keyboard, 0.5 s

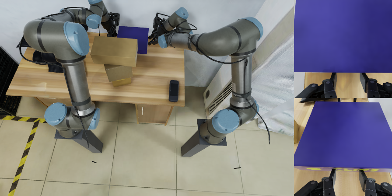R 39 967 925, -64 77 4, 6 0 100, 51. L -204 960 940, 27 96 -1, -5 1 -100, 50. Camera 1065, 2 90 44, 100 -2 0

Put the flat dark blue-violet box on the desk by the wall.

R> d1 f28 w5 x1 L> d1 f28 w7
